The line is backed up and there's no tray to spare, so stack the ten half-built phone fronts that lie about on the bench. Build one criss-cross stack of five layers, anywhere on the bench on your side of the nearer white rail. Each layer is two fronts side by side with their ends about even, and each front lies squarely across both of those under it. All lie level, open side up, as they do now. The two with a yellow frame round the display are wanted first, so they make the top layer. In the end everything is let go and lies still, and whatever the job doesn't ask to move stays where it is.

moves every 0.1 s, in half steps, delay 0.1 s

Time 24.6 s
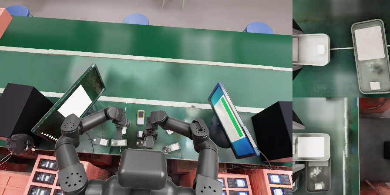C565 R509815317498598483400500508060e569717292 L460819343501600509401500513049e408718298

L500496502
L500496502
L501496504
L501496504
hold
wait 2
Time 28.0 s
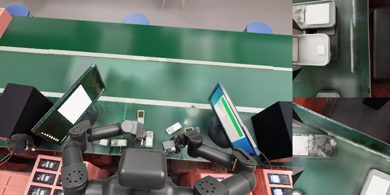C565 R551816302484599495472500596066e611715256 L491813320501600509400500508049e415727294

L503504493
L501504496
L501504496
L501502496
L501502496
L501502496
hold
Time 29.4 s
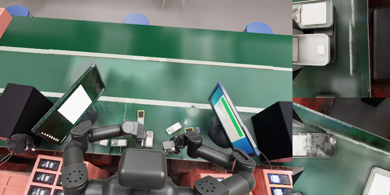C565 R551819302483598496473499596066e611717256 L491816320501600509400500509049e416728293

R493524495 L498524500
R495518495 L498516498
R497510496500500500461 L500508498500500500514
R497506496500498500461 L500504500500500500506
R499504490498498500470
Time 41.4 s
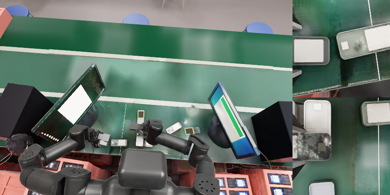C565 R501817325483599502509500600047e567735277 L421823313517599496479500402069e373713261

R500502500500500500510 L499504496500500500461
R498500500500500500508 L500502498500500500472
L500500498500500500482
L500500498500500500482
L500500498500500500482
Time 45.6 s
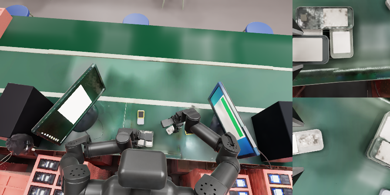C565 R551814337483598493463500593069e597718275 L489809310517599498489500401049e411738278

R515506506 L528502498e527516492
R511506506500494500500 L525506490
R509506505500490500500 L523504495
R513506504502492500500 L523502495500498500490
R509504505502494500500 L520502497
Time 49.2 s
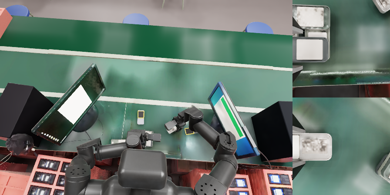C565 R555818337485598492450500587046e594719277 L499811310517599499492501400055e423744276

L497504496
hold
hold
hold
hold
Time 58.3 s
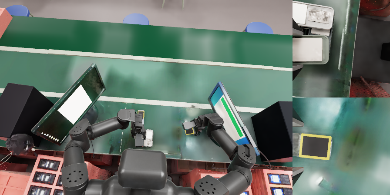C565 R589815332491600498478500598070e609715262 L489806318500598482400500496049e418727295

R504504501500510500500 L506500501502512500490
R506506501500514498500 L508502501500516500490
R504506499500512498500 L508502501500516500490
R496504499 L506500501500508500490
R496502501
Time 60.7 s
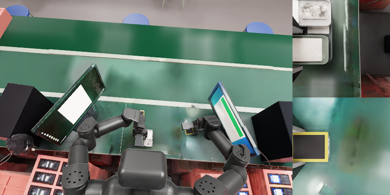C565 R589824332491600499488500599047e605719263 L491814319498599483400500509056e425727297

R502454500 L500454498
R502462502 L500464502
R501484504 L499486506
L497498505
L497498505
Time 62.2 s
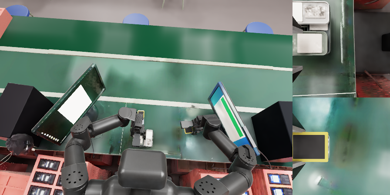C565 R585813331492600499489500599047e609715261 L487805318498599483400499509056e418725297

R441474496500504500490 L464488489
R425474497 L462488487
R449484499 L475492492
R449490499502502502490 L477494491500500498506
R443490496 L470492488500500498506
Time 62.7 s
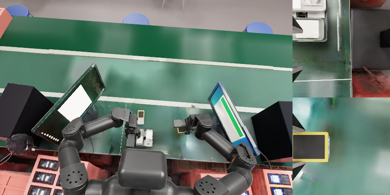C565 R572807331492600499492500600047e609715262 L479802317498599483400500509057e409723295

R420488493500502502490 L464492487498500500505
R449492495e483522507 L477496491
R449494495e479524507 L479496493
R439496495500504500490 L474494490
R418494494 L468494488
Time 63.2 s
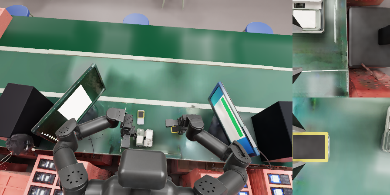C565 R558804330492600500495500600047e605719264 L472800315498599483400500509061e403721293

R447496496 L478496491
R449496497500500500490 L481496493500500500505
R441496496500504498490 L478496491500500500505
R416496494 L472496490
R447498497 L482498490
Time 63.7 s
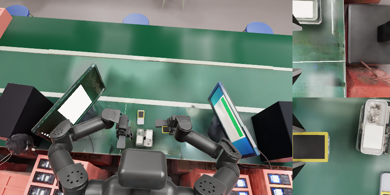C565 R543803329492600499497500600047e597724269 L466799314498599483400499508065e398719290

R449498497500502502490 L483498492
R441498496 L480496491
R422498495500502502490 L475494492
R424500495500502500490 L474494490
R427502496500504500490 L474496490
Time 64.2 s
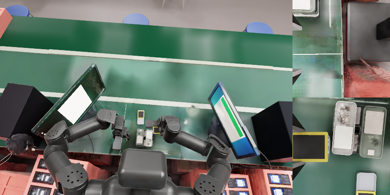C565 R525803327491600500500500600047e586728274 L460797312498599483400499508066e393717288

R443502496 L480498491
R443502498502504500490 L481496493
R445504498 L478494491
R453502497500502500490 L485496492
R468504501 L487498494e490504487
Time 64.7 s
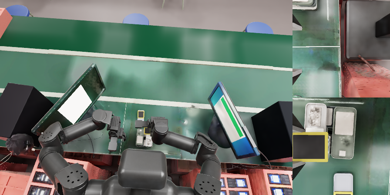C565 R511803326491600500503500600047e575732278 L454796311498599483400499508066e389715285

R470504502500504500490e465514499 L489498494
R467504499e465516497 L487498494
R479506495500504500490 L493500495
R486504498 L495500495
R486504500500504500490 L495498495
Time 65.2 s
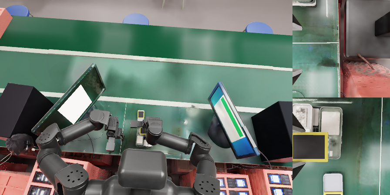C565 R505803326491600501505500600047e569734278 L452795310498599483400499508066e387715284

R484504500 L493498495
R486504500 L495500495
R490504499 L497500496
R492504499500502498490 L497500496
R492506499 L495498497
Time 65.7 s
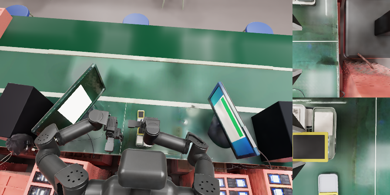C565 R502804326491600500507500600047e566734279 L451794310498599483400499508066e386714283

R490504501500502500490 L495498495
R494502501 L497498496
hold
Re495508493
Re495508493
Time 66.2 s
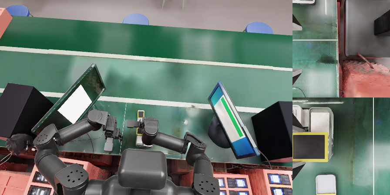C565 R501804326491600501508500600047e564735279 L450794310498599483400499508066e385714282

R500506498
hold
hold
hold
hold
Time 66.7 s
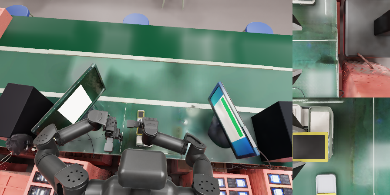C565 R501804326491600501508500600047e563735278 L450794309498599483400500509066e385714282

hold
R500512500
R502524502
R502530500
R502530498
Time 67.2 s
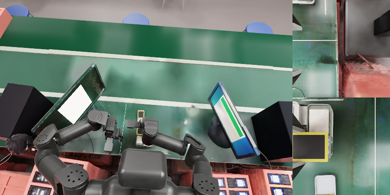C565 R501807326491600501508500600047e563736277 L450794309498599483400500509066e385714282

R500524498
R502516500
R500508500500502500514
R500502500502502500510
R500500500502500500508
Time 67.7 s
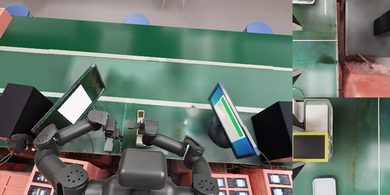C565 R501812326491600501509500600056e562738276 L450794309498599483400500509066e385714282

hold
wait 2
R500476500
R500454500
R499464504
R501486504
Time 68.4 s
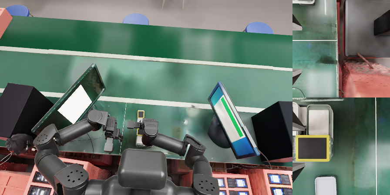C565 R501806326491600501508499600056e563737277 L450794309498599483400500509066e385714282

hold
hold
hold
R496488517498512502500
R490478532499524506500
R484478543501532510505
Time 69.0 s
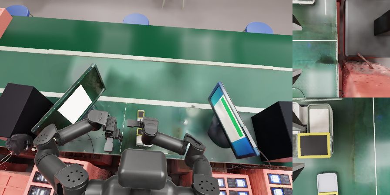C565 R501805328490600501514500599056e562736277 L450794309498599483400500509066e385714282

R482486545504536512505
R483498539504538512506
R483502537502538512500
R484508533501538510505
R484510533503538510500
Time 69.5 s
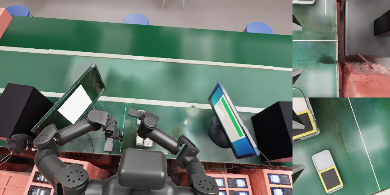C565 R497802339483598510544499590063e552738276 L450794309498599483400500509066e385714282

R486514526504538512505
R487516524504538512500
R494512529505538509500
R495510533507538509500
R496514529507540509500
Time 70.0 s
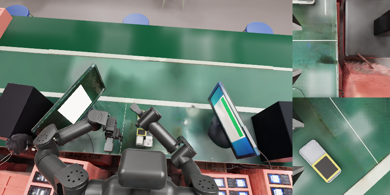C565 R493806346480596521570499571067e547738276 L450794309498599483400500509066e385714282

R497518525507542507500
R501522518507540507500
R502524512507538507500
R499524506507538505500
R498524502507536503500
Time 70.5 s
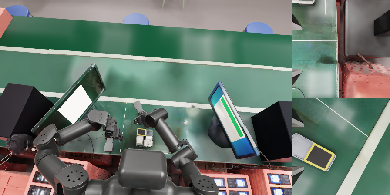C565 R492809352484592536590499543067e548740274 L450794309498599483400500509066e385714282

R500518498502520502500
R499516496503520504500
R501512504507526503500e502510486
R499514496504522501500
R502514498504522499500
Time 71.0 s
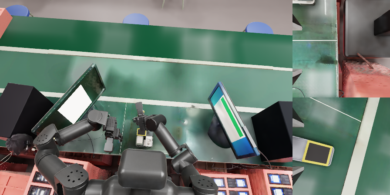C565 R492812354492589544598499519067e548743270 L450794309498599483400500509066e385714282

R498514498506530501500
R497512496504522501500
R497514492504516501500
R500510498506520499500
R497512494502512500500e500500502
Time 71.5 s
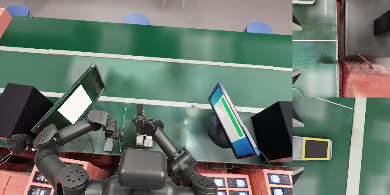C565 R492814354501586550600500498067e547744267 L450794309498599483400500509066e385714282

R497508496
R504502501
hold
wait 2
R504514512
R507526523
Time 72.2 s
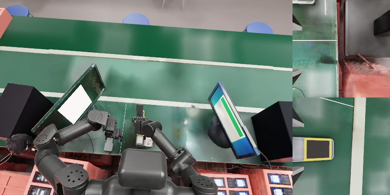C565 R492816354501587550600500497067e547744268 L450794309498599483400500509066e385714282

R508528525
R505526523
R504516514
R503508508500500498500
R498508502
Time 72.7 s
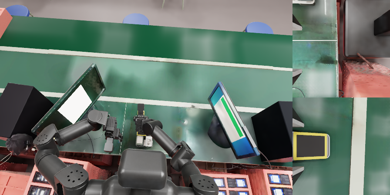C565 R494822358502587549600500496067e546740274 L450794309498599483400500509066e385714282

R498504502500500498463
R498500502502500500463
R499498504502500500472
R500500500500500500481
R498500500500500500481
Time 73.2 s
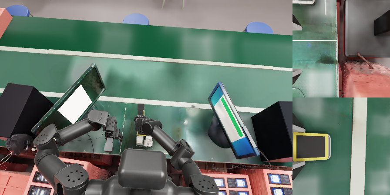C565 R494823359502587550600500496050e547739275 L450794309498599483400500509066e385714282

R498498500500498500481
R498476500
R498452500
R499464504
R500488502
hold
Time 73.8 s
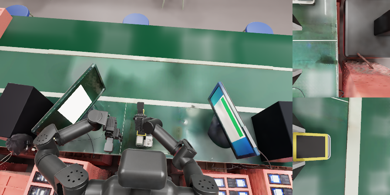C565 R493817359502587550600500497050e551739275 L450794309498599483400500509066e385714282

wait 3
R503468490500488500490
R503438479500474500490
R509432462502466500490
R511442448502462500490
R511462434502460500490
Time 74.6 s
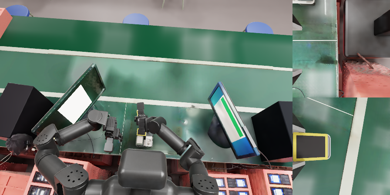C565 R494805351491587548598500519050e561739273 L450794309498599483400500509066e385714282

R510474432502460500490
R508490456500476500490
R508492458500476500490
R506492443500466500490
R513494437500460500490
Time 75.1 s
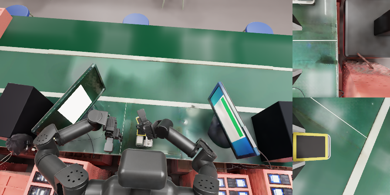C565 R496801336477587544589500546050e576737271 L450794309498599483400500509066e385714282

R512496442500460500490
R511498448502460498490
R509498450502460498490
R510500454502460500490
R510502458502460500490
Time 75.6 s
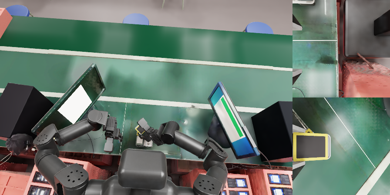C565 R498801323462587533566501575050e587731270 L450794309498599483400500509066e385714282

R508504460500460498490
R505502467500462498490
R506500483502476500490
R506502485502478500490
R503502481500472500490
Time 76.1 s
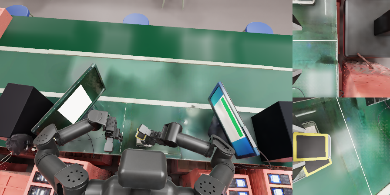C565 R499802315455587521542500591050e593724272 L450794309498599483400500509066e385714282

R502502486500474500490
R503502492502476500490e505488505
R503502490502478500490e505490503
R502502488500480500490
R503502492500482500490
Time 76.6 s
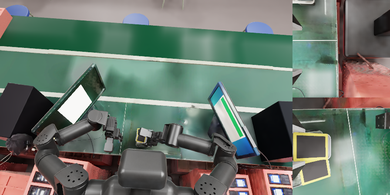C565 R500803311451587511522500598050e595721274 L450794309498599483400500509066e385714282

R503502493500482500490
R505504493500480498490
R504504497502486498490
hold
hold
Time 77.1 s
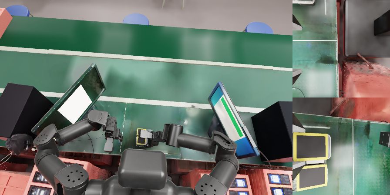C565 R500803310451587505509500600050e595718276 L450794309498599483400500509066e385714282

hold
hold
R500512502
R500524500
R502532498
R499532496
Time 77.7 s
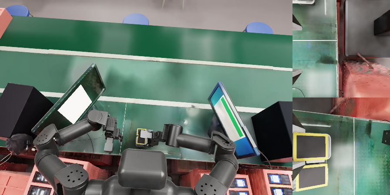C565 R500806310450587505509499600050e594719276 L450794309498599483400500509066e385714282

R499526496
R499518496
R500510498498500500514
R500504498498500500506
R500502498500500500505
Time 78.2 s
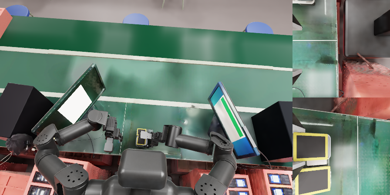C565 R500810310450587505509500600057e593720276 L450794309498599483400500509066e385714282

hold
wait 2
R500476498
R500454498
R499462506
R501484506
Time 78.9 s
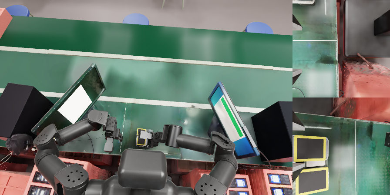C565 R500805310450587505509500600057e595719276 L450794309498599483400500509066e385714282

hold
hold
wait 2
R515470508
R528440514
R538432525502500500505
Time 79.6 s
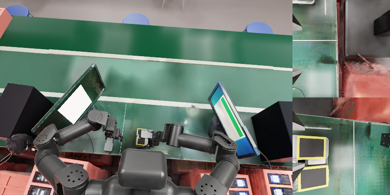C565 R503799310451587504509501600057e597716276 L450794309498599483400500509066e385714282

R542440524502500500505
R544452522500500500507
R541458520
R531466516502500500506
R524470513e518488485
